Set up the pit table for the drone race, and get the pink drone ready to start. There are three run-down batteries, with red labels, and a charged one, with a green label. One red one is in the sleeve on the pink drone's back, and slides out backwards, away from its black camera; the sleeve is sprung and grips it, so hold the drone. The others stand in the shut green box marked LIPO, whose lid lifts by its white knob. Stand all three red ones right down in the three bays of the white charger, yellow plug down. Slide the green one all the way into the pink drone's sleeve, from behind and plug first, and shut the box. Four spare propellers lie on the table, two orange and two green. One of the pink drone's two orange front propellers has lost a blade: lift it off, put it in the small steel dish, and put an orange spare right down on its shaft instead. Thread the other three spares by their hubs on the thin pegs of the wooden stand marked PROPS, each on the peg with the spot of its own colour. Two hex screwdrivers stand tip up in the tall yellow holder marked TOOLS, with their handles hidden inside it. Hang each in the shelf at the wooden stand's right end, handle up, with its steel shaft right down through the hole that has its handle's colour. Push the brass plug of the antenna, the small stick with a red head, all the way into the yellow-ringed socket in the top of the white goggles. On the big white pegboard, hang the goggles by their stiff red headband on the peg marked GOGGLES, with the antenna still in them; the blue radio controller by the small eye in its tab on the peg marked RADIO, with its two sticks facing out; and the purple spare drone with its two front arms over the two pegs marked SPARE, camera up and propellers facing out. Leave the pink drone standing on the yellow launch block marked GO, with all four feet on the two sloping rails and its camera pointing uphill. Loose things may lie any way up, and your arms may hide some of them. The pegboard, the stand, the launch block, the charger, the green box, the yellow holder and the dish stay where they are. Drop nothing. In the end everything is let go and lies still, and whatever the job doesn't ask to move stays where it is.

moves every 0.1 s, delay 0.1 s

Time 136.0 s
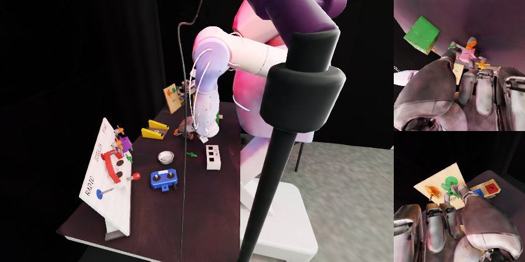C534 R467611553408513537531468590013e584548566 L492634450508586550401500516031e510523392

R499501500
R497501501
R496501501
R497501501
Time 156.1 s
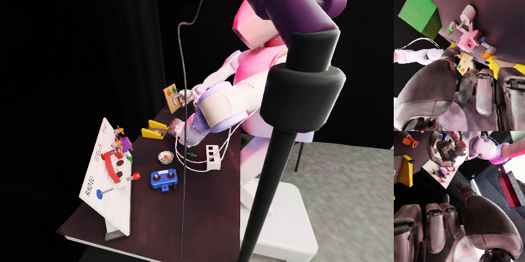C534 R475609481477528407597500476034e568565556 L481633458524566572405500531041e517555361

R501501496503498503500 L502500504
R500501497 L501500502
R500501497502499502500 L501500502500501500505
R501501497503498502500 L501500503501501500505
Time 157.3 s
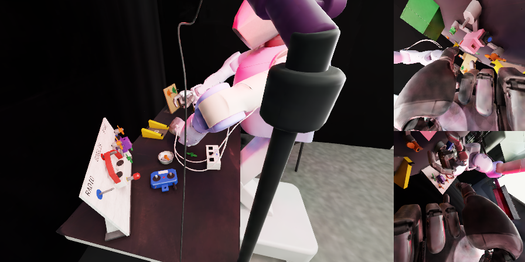C534 R476610477481536409598512484034e567567555 L482633462527564572406500535045e516556363

hold
hold
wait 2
L501505504
L502510507
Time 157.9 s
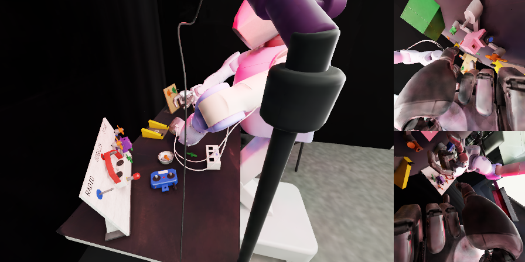C534 R476610477482536409598513486034e566567555 L483634463527564572406500535045e516557364

L503508506
L503507505
L502509507
L503510507
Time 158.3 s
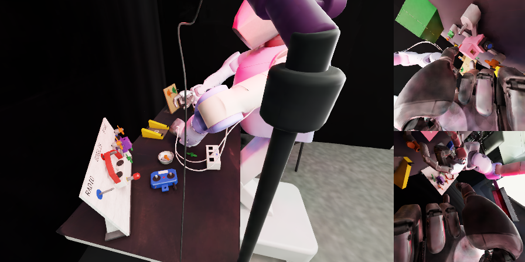C534 R476610477482536409598513486034e566567555 L484638465527564572406500535045e516560367

L503509506
L502506504
L501503503
L500501501501500501486
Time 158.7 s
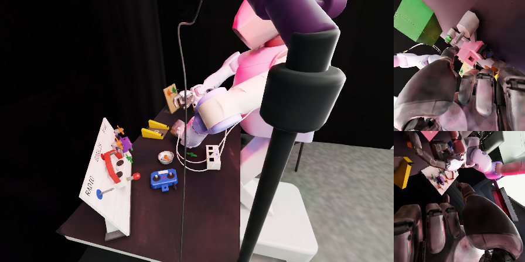C534 R476610477482536409598513486034e566567555 L484640467527564572406500535043e516562369

L500500500501500501486
L500500500500500500494
hold
hold
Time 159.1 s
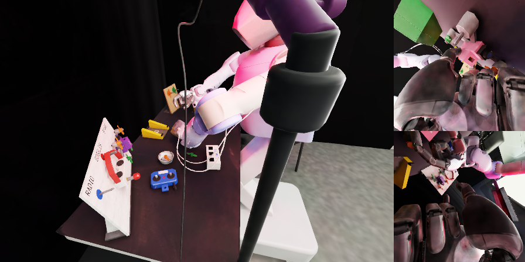C534 R476610477482536409598513486034e566567555 L485640467527564572406499535033e516562369

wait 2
L500500500500500500485
L500500500500500500485
L500500500500500500494
L500500500500500500494
L500500500500500500494
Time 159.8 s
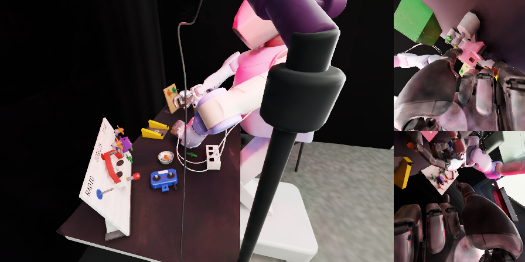C534 R476610477482536409598513486034e566567555 L485640467527564572406499535028e515560368

L500488500500500500504
L500475500
L499470500
L499471499
L499483499
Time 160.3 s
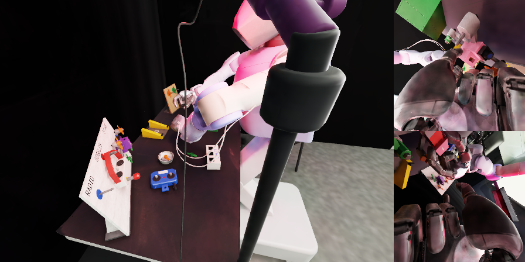C534 R476610477482536409598513486034e566567555 L485629467527564572406500535028e515556365

L499495500
hold
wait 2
L497502495504498499500
L495504491507496499500
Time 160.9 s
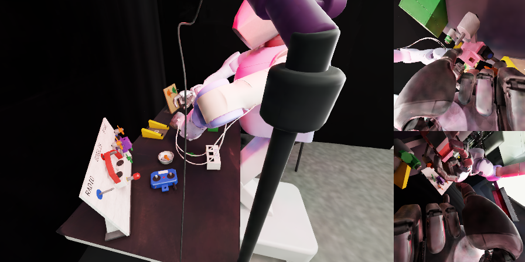C534 R476610477482536409598513486034e566567555 L484628466526562574406499534028e515555363

L494506488507495499500
L495504492506497499500
L489490489507494502500
L483476484509491505500
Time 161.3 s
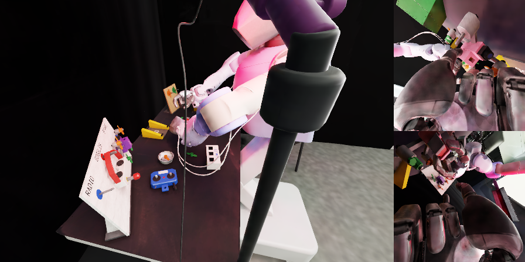C534 R476610477482536409598513486034e566567555 L480626461518553583403494525028e519558359

L479468481510489506500
L479465483510489507500
L487479490505494504500
L497495497
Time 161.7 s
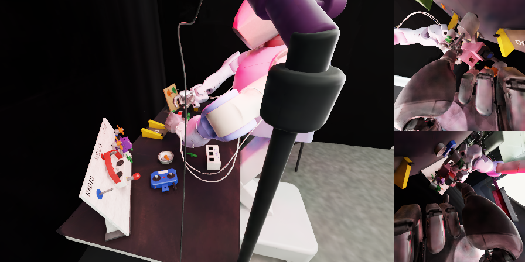C534 R476611477482536409598513486034e566567555 L473616456505545589402486513028e521557353

Le502503498
hold
hold
hold
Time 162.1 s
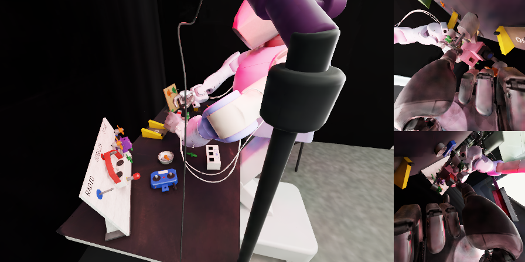C534 R476611477482536409598513486034e566567555 L473616455505545589402486513028e522558353

hold
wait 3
R500502494
R499504489
R498503491
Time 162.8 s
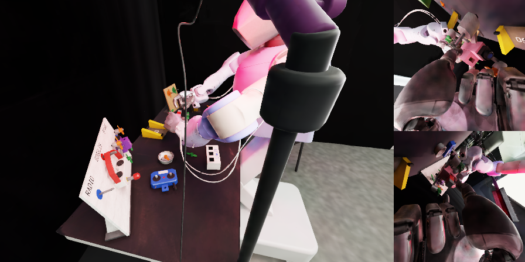C534 R476611474482536409598513486034e565568554 L473616456505545589402486513028e522558353

R498503492501500501500
R497505490
R497505489
R498504490
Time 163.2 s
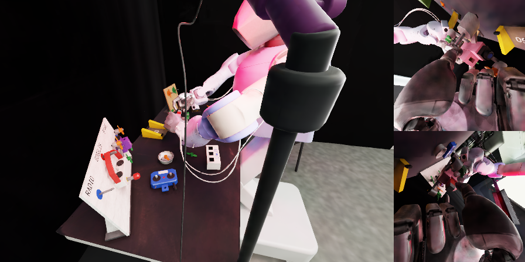C534 R475613470482537409598514486034e564570552 L473616456505545589402486513028e522558353

R499503494
R499502497e502507497
R499501499500500500488e503506498
R500501500500500499488
